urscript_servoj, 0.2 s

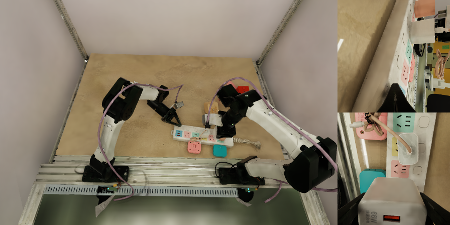R joints 27 71 56 -72 -9 -59, 168 -192 128, -3 16 -99, 100 -8 -4, 52. L joints -32 131 81 -46 69 18, 243 -27 39, -52 -77 -36, -36 -19 91, 0. Camera -157 41 838, 51 -1 -86, 1 -100 2
servoj([0.4661, 1.2382, 0.9850, -1.2632, -0.1584, -1.0327]) # right
rq_move(110) # right
servoj([-0.5558, 2.2802, 1.4091, -0.8109, 1.1961, 0.3128]) # left
rq_move(255) # left

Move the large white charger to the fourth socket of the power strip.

servoj([0.4511, 1.2481, 0.8998, -1.1590, -0.1901, -1.0547]) # right
rq_move(222) # right
servoj([-0.5598, 2.2812, 1.4213, -0.8246, 1.1034, 0.2982]) # left
